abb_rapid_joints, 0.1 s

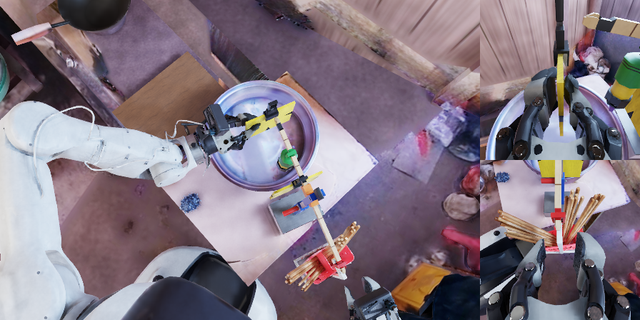R joints -33 27 18 -134 -19 -30 6, 300 -262 276, 47 67 -58, 82 -57 1, 38. L joints -8 -45 48 -102 -8 19 53, 520 123 261, 82 -57 3, -57 -82 0, 6. Camera 236 -1 1176, 19 12 -97, 51 -86 0
T_ROB_R: MoveAbsJ [-32.6,26.5,17.6,-134.1,-18.9,-29.8,6.0], vmax, fine, tool0;
T_ROB_R: g_MoveTo 38.0;
T_ROB_L: MoveAbsJ [-8.2,-45.2,48.2,-102.0,-8.0,18.6,53.1], vmax, fine, tool0;
T_ROB_L: g_MoveTo 6.3;

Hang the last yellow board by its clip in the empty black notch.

T_ROB_R: MoveAbsJ [-32.7,26.7,17.5,-134.1,-19.0,-29.8,5.8], vmax, fine, tool0;
T_ROB_R: g_MoveTo 38.4;
T_ROB_L: MoveAbsJ [-7.6,-45.4,48.3,-102.1,-8.1,19.2,53.7], vmax, fine, tool0;
T_ROB_L: g_MoveTo 0.0;
